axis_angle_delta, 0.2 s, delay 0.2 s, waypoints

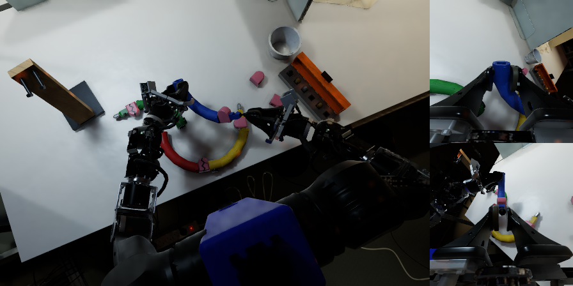R 234 -154 168, 69 68 -26, 43 -67 -61, 12. L 392 -12 128, 62 -65 -45, -37 -74 56, 30. Camera 93 12 919, 14 -6 -99, -41 -91 0

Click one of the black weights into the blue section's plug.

right position: 0.2 0.7 -0.4; rotation: 0.74 -0.67 0.03 0.6; gripper: 0.0
left position: -0.1 -0.1 0.0; rotation: 0.28 -0.69 0.67 0.4; gripper: 0.0
